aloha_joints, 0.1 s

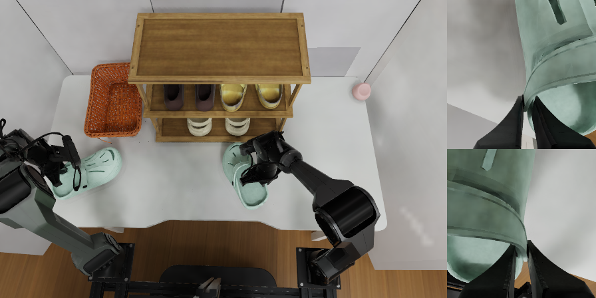R joints 32 103 -62 3 64 5, 233 -140 104, -18 -4 -98, 45 -89 -5, 10. L joints 39 108 -65 -3 52 102, 259 513 86, -1 1 -100, -86 -51 1, 10. Camera -25 -31 1021, 37 2 -93, 4 -100 -1
[0.675, 1.879, -1.130, -0.051, 0.900, 1.781, 0.10, 0.566, 1.792, -1.091, 0.058, 1.116, 0.083, 0.10]

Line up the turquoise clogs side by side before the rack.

[0.675, 1.879, -1.130, -0.051, 0.900, 1.781, 0.00, 0.712, 1.842, -1.151, 0.045, 1.108, 0.327, 0.00]
